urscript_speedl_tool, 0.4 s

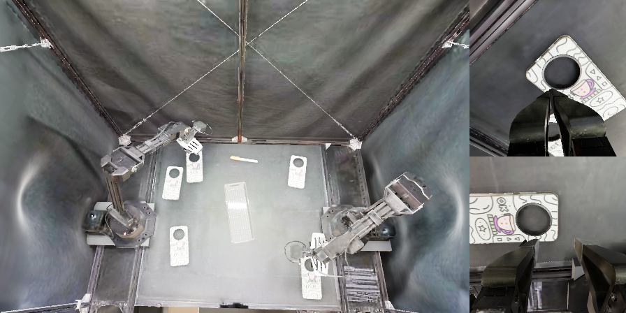R 323 1180 99, 1 100 1, 6 -1 100, 40. L -218 1190 578, -1 100 -2, 79 0 -61, 0. Camera 1255, 0 91 42, 100 0 0

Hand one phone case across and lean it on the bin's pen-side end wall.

speedl(in_tool([0.000, 0.000, 0.000, 0.00, 0.00, 0.00]), a=5) # right
rq_move(87) # right
speedl(in_tool([0.002, 0.000, 0.000, 0.02, 0.00, 0.00]), a=5) # left
rq_move(255) # left
